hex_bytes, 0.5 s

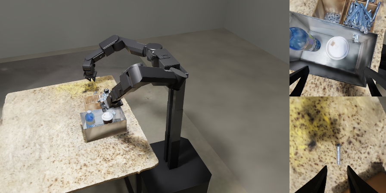R -447 1140 1913, 6 95 30, 98 0 -20, 35. L -239 1072 1425, -29 86 41, 83 1 56, 99. Base. Camera 1290, 0 56 83, 100 0 0

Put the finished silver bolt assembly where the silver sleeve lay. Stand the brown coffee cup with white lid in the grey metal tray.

done
